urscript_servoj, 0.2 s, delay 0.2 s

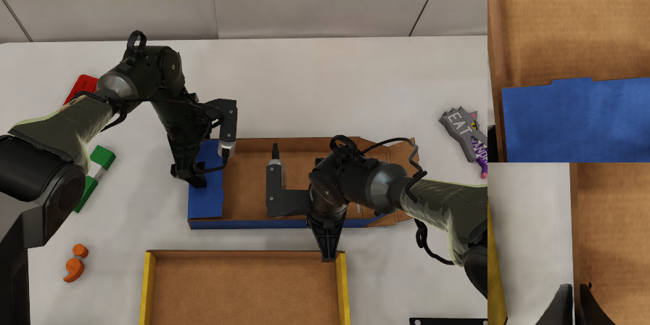R joints 40 105 -51 -5 39 -47, 235 -119 45, 2 0 -100, 100 1 2, 3. L joints -24 128 -93 -19 68 74, 342 81 63, -21 -22 -95, -98 1 21, 93. Camera -9 -11 857, 40 2 -92, 0 -100 -2
servoj([0.6966, 1.8268, -0.8963, -0.0805, 0.6744, -0.8279]) # right
rq_move(249) # right
servoj([-0.4254, 2.2388, -1.6276, -0.3265, 1.1885, 1.2936]) # left
rq_move(18) # left

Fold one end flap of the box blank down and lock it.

servoj([0.7007, 1.8532, -0.8882, -0.0746, 0.6580, -0.8094]) # right
rq_move(255) # right
servoj([-0.4243, 2.2110, -1.5551, -0.2955, 1.1108, 1.3605]) # left
rq_move(21) # left
